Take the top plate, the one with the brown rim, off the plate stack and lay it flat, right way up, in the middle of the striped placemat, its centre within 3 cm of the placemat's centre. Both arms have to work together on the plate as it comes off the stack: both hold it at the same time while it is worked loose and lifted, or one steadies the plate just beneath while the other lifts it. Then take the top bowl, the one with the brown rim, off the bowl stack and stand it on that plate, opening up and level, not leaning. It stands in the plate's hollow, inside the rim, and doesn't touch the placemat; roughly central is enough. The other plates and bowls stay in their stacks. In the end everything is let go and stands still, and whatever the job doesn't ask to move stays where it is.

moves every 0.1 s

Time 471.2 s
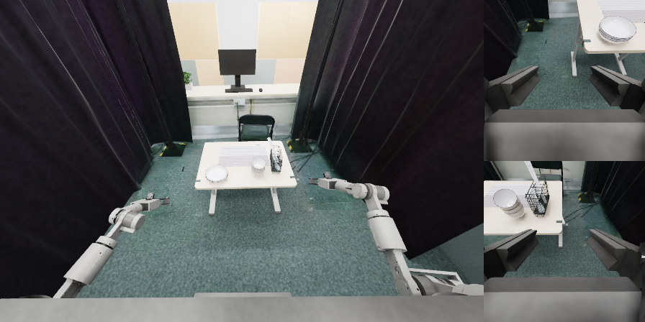C542 R610684415499566575600500502075e616639274 L379703395499570571600501501075e378641257 E500543

R492504498499500501500e498500500
R473519486495499504500e494501497 L497498501
R447531474491497507500e487502495 L497498501
R423540461487496509500e480503494 L498499501
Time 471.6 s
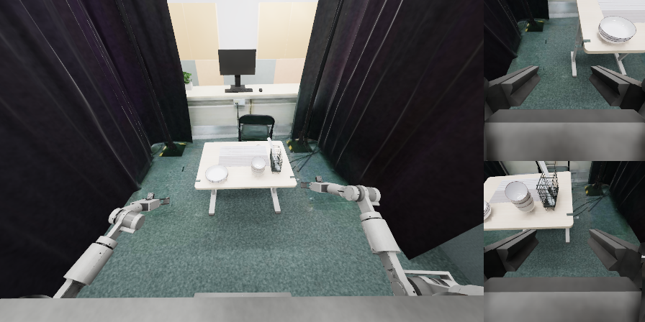C542 R593691408491571570600508504075e611639273 L379703395499570571600501501075e378641257 E500543

R404544448484496510500e475503493 L498499501
R391544433481495511500e471502492 L499499501
R386540419479495510500e467501490
R386535406478495508500e465500488
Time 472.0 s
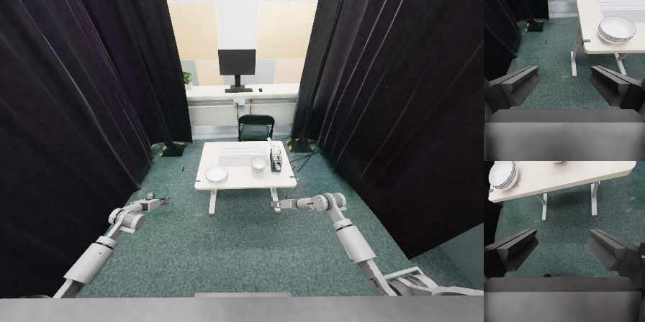C542 R545707378474585546596527505075e598640269 L379703395499570571600501501075e378641257 E500543

R391527397478495505500e465498487
R403518392479496502500e465497487
R416510391481496500500e467496486
R430504394483496498500e469495486
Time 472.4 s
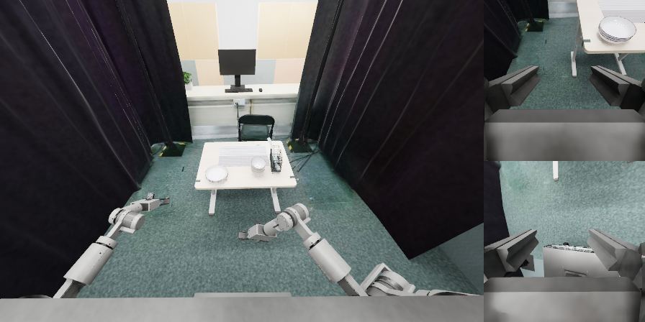C542 R503712333468593518595532501075e583638264 L379703395499570571600501501075e378641257 E500543

R446499401486496496500e471494486
R460496413489497494500e475493487
R473495427492498493500e478494490
R483495443495498494500e484495491
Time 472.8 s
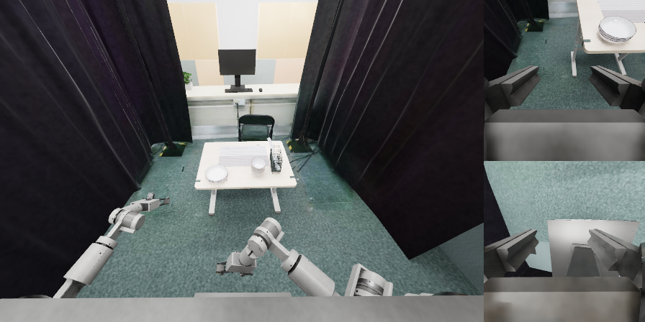C542 R485709299474597503597526500075e573636259 L379703395499570571600501501075e378641257 E500543

R490497459496498496500e489496493
R497500476498499497500e494498496
R503503489e499500498
R504504496
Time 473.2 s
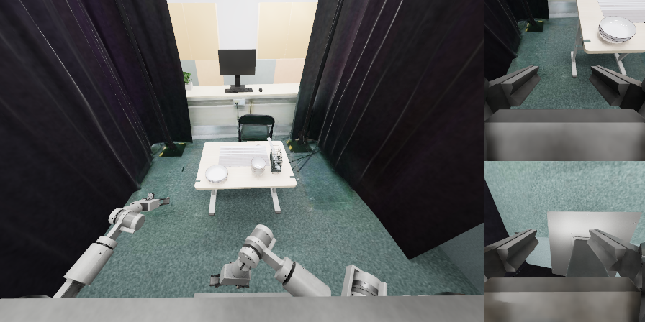C542 R483708290477597501597523501075e570635257 L379703395499570571600501501075e378641257 E500543

R505505497
R505505497
R505504498
R505504498
R503503499
R501502499
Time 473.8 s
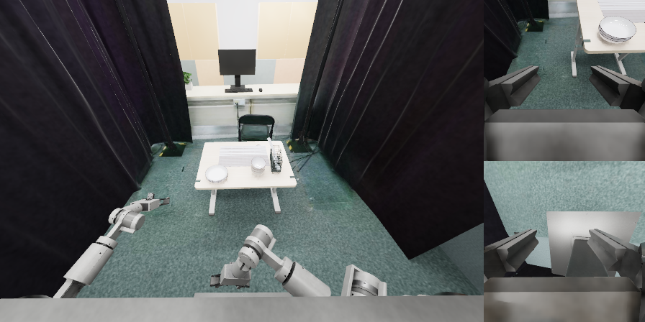C542 R483708290477597501597523501075e570635258 L379703395499570571600501501075e378641257 E500543

R501501499
hold
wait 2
L501505492498500499500e500500497
L506519471493500496500e499500487
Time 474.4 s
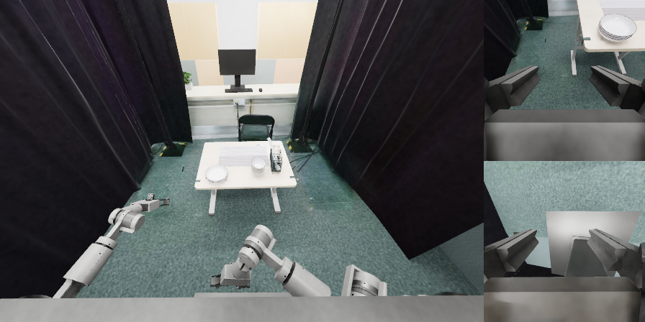C542 R483708290478597500597522501075e570635258 L380705392500572569600499500075e378641255 E500543

L514534442486500492500e499499475
L523543415480500488500e500498465
L534542395476502485500e500496457
L545534381474504483500e500493453
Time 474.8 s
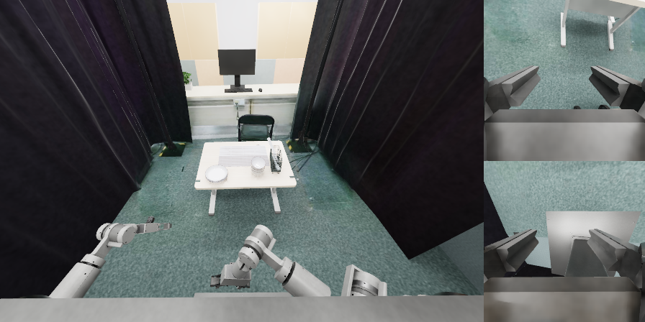C542 R483708290478597500597522501075e570635258 L392722354517588544598481501075e378640240 E500543

L551520375475506481500e500490451
L554503377476508480500e501487452
L551488387479508481500e501486457
L543480405484508484500e502486462
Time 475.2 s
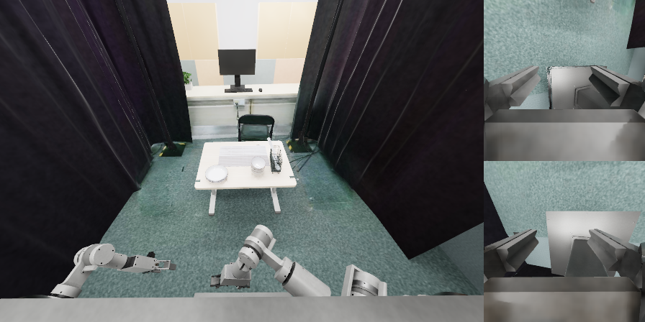C542 R483708290478597500597522501075e570635258 L415721304546588510589454501075e379635222 E500543

L533479429488507487500e502489472
L519486459493504492500e501493484
L506495485498501497500e500497493
L501499497
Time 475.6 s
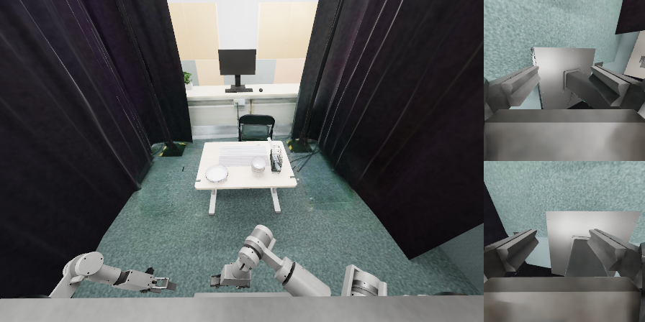C542 R483708290478597500597522501075e570635258 L422716289555584500584445501075e379632215 E500543

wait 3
B505500500
B510501500
B515501499
B518501500
